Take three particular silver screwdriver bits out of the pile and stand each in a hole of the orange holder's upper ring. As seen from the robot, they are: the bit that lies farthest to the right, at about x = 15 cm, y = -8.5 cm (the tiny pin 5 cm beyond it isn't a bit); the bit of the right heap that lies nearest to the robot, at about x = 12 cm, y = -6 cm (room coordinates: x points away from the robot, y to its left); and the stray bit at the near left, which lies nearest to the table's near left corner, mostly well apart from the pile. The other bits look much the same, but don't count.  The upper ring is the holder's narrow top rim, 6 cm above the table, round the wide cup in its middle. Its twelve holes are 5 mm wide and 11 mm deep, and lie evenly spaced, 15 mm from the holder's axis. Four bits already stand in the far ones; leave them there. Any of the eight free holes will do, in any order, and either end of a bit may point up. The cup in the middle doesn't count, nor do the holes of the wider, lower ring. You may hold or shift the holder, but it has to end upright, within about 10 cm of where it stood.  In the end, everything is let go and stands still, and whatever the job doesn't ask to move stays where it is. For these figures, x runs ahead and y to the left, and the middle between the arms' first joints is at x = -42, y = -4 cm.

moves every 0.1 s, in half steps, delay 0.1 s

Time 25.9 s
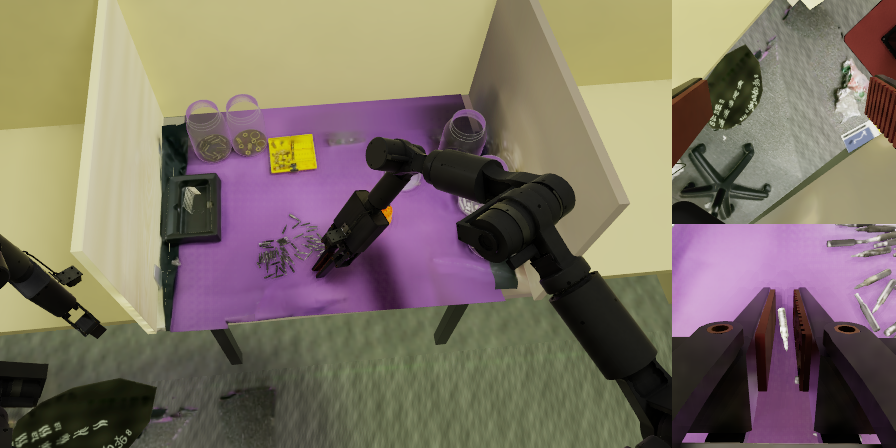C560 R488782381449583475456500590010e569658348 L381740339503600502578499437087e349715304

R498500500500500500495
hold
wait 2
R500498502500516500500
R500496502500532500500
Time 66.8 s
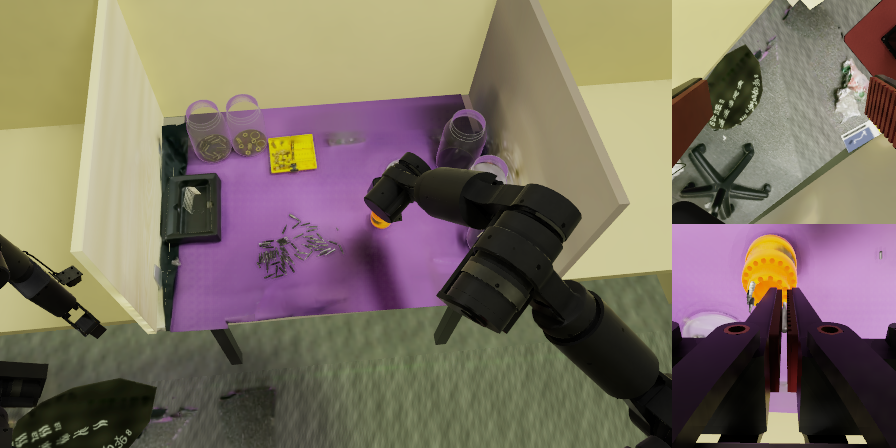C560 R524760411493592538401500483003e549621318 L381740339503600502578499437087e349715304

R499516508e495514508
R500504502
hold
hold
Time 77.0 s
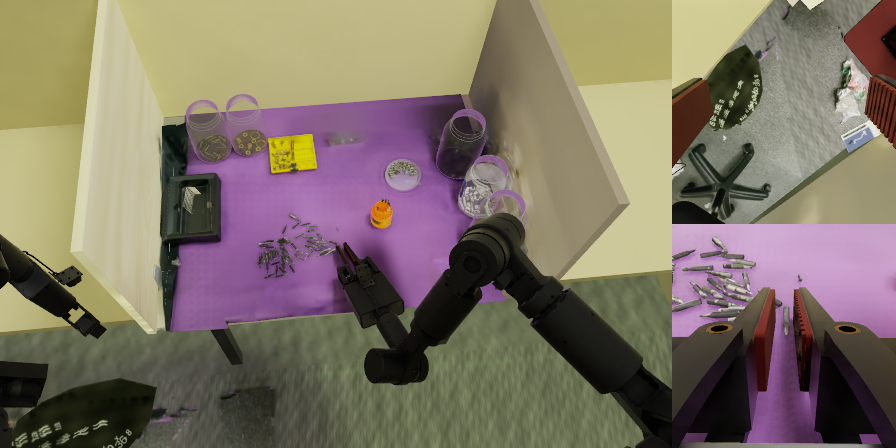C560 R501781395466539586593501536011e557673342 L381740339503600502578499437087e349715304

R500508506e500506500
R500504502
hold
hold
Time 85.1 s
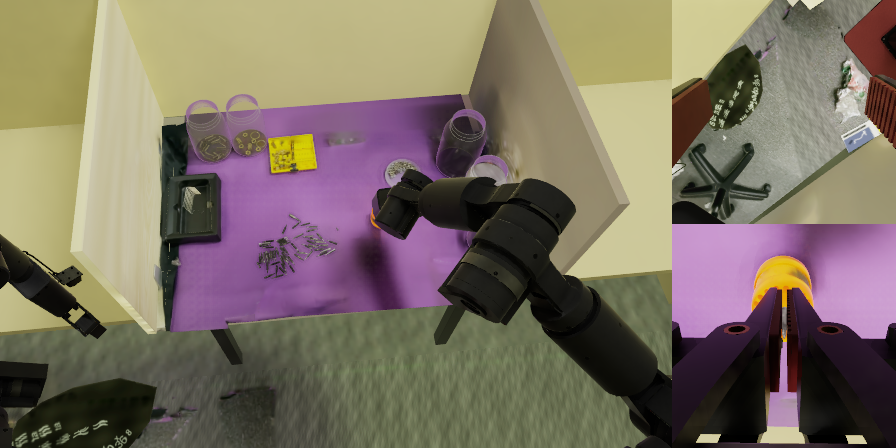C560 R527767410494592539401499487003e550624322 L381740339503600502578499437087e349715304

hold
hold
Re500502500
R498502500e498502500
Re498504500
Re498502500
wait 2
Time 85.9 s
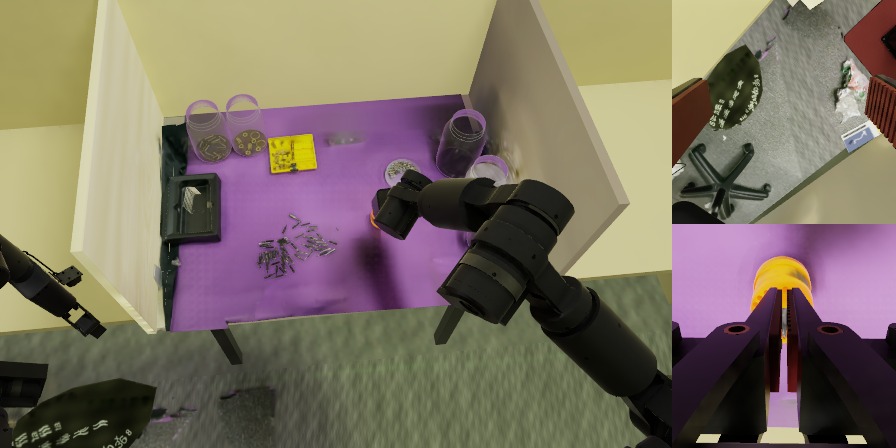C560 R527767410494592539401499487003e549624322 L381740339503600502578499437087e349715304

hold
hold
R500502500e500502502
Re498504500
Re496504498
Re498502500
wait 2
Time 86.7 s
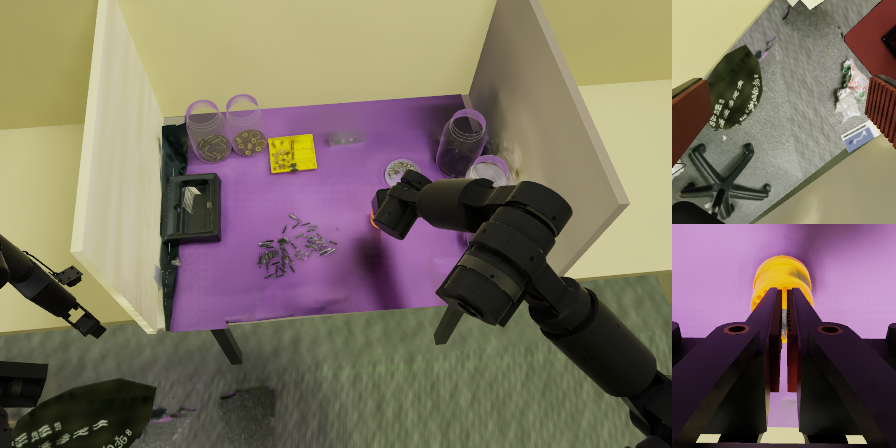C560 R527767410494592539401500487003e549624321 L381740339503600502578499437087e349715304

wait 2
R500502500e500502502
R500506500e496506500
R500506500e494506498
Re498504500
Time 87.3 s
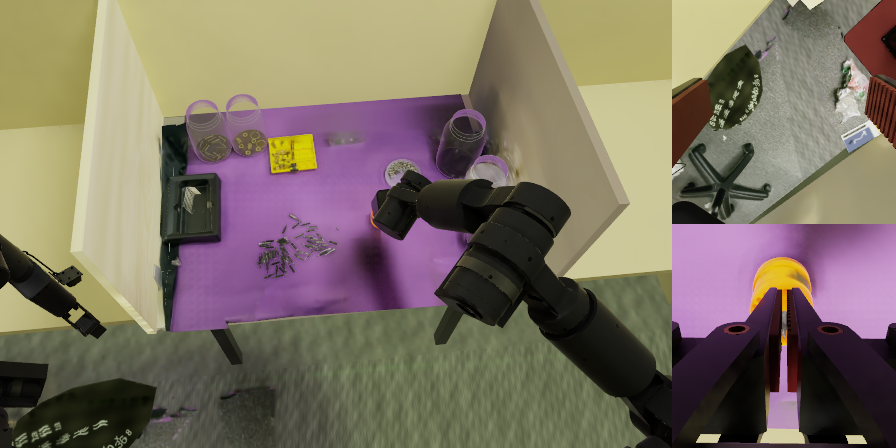C560 R527768410494592539401499487003e549625321 L381740339503600502578499437087e349715304

hold
hold
hold
hold
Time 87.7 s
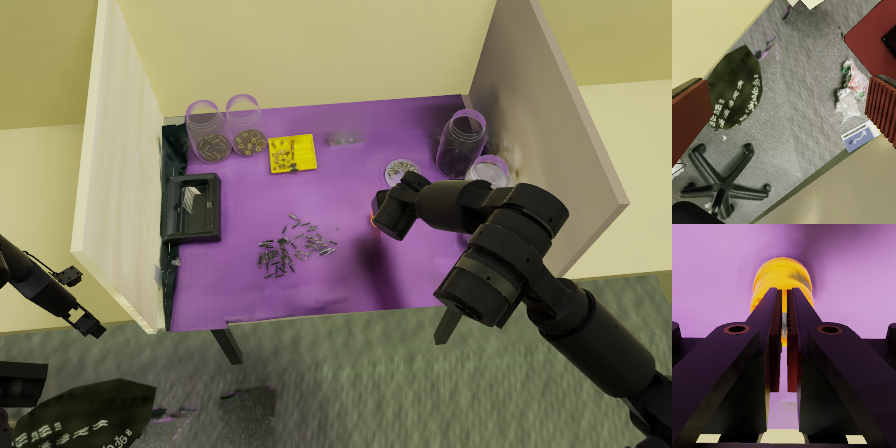C560 R527768410494592539401500487003e548625321 L381740339503600502578499437087e349715304

R498500500500500500507
R500500500500500500507
R500500500500500500506
hold
hold
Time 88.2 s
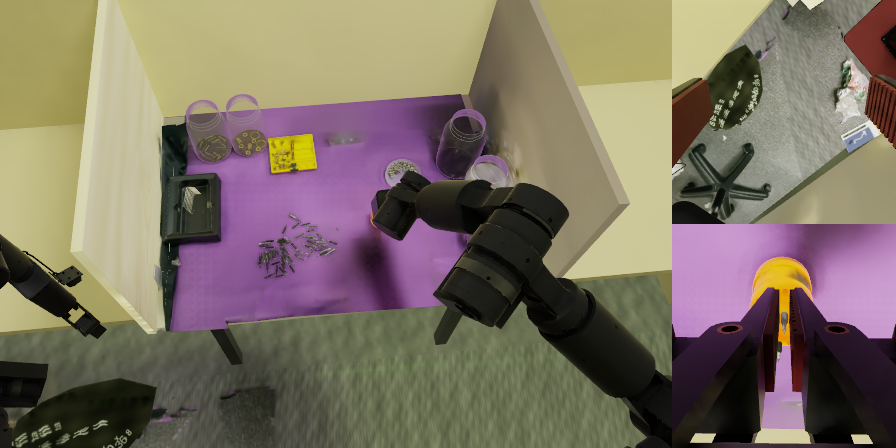C560 R527768410494592539401500487006e549625321 L381740339503600502578499437087e349715304

hold
R500490496
R501482492
R501478492
R501476490
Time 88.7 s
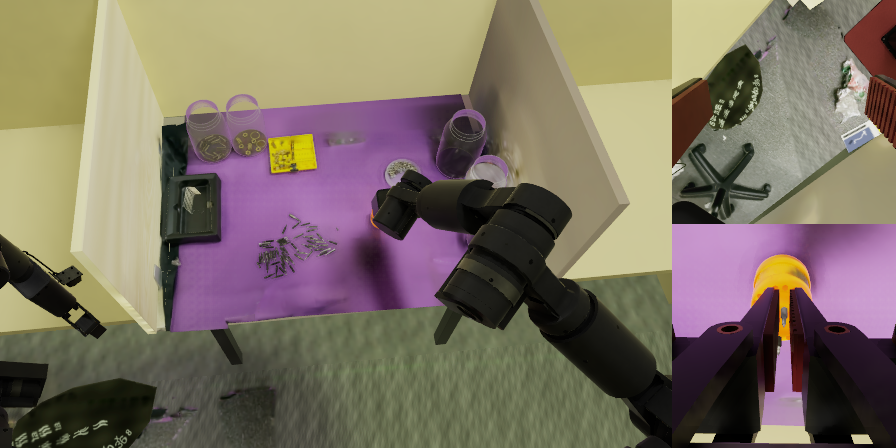C560 R527765409494592539401500487006e549623320 L381740339503600502578499437087e349715304

R501474490500500500524
R501476490500500500524e516474497
R501476490500500500517e520474498
R501472490
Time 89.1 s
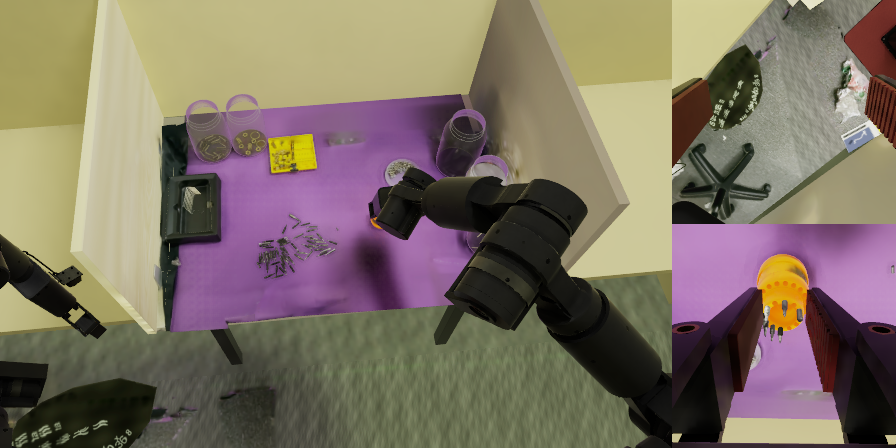C560 R527761407495592539401500487029e551618318 L381740339503600502578499437087e349715304

R500484494
R500496498
hold
hold
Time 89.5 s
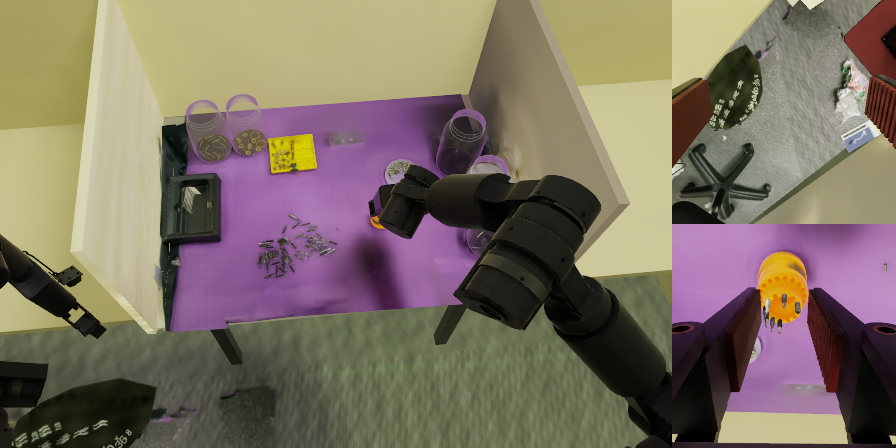C560 R527758406494592539401500487029e552616317 L381740339503600502578499437087e349715304

hold
hold
hold
hold
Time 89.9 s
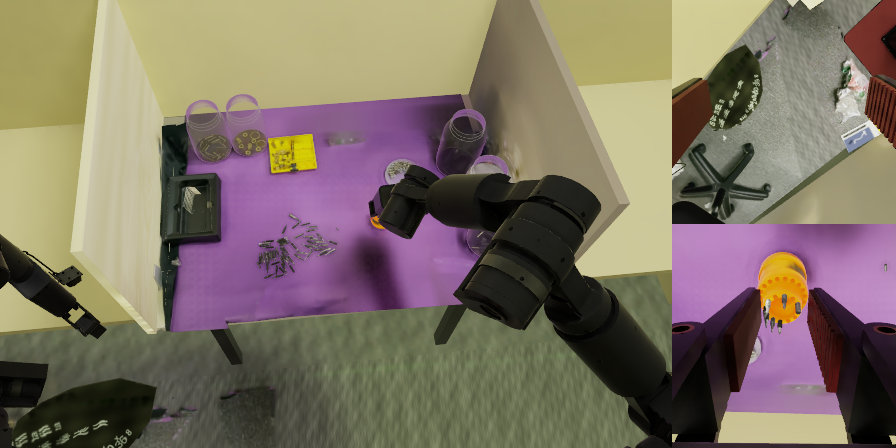C560 R527758406494592539401500487029e552616317 L381740339503600502578499437087e349715304

hold
hold
hold
hold
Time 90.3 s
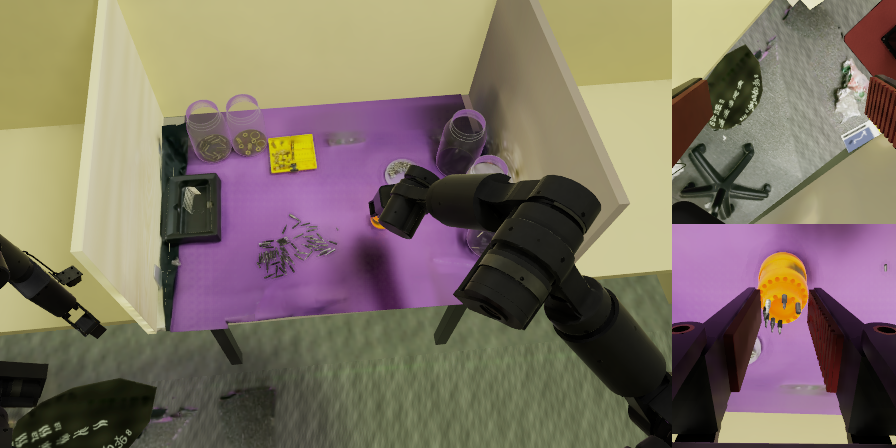C560 R527758406494592539401500487029e552616317 L381740339503600502578499437087e349715304

hold
hold
hold
hold
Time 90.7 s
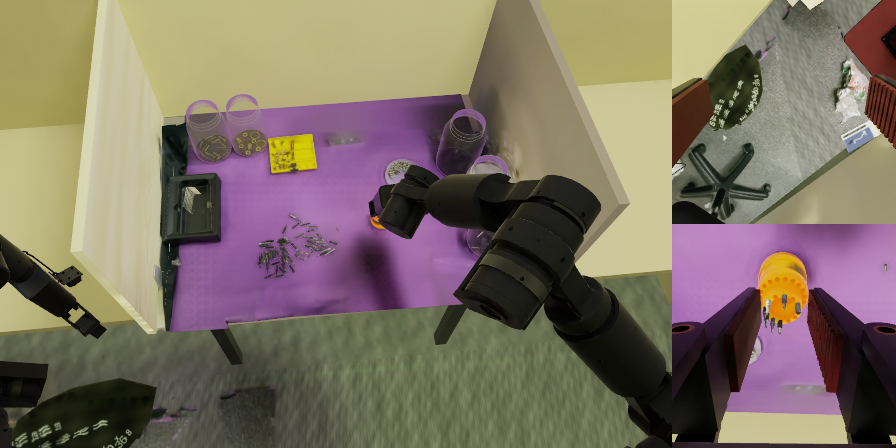C560 R527758406494592539401500487029e552616317 L381740339503600502578499437087e349715304

done
